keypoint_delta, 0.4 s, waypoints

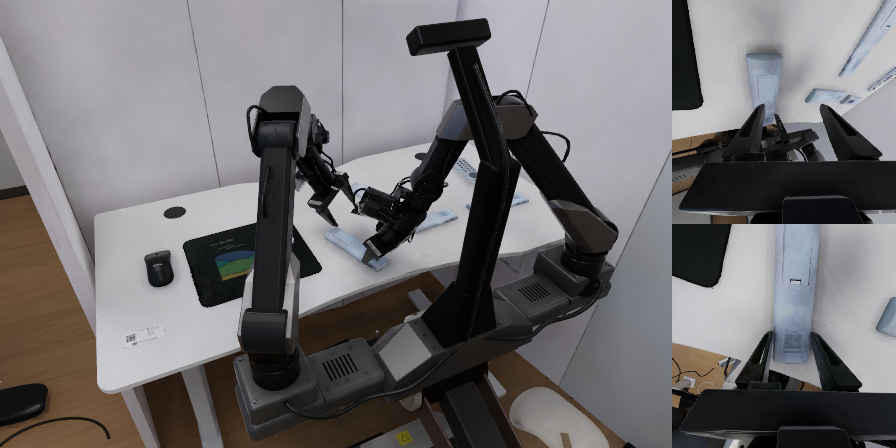R 86 668 803, -33 87 35, 72 -1 70, 49. L 15 607 895, 46 88 13, 54 -39 75, 71. Camera 694, 0 59 81, 100 0 0

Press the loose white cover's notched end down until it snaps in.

R555473582510497521499500495 L450488492509367592595445610
